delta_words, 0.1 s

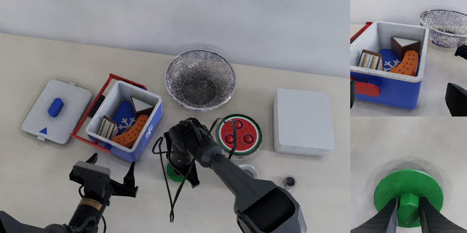R 11 931 322, -7 100 -2, 44 1 -90, 23. L -153 831 302, 23 35 91, 97 1 -25, 93. Camera 963, 0 89 46, 100 0 0

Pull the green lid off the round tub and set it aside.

R right 2 down 5 near 1 tipaway 0 close 6 L right 0 tipaway 0 open 1
